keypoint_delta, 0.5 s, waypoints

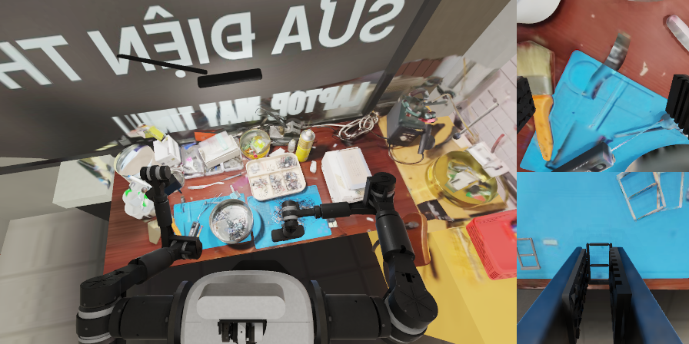R 111 1215 217, 0 100 0, 99 0 17, 13. L -454 1135 411, 4 100 2, 76 -4 65, 80. Camera 1249, -2 90 43, 100 2 0

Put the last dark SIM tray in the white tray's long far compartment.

R420460640474489554465494554 L498499501
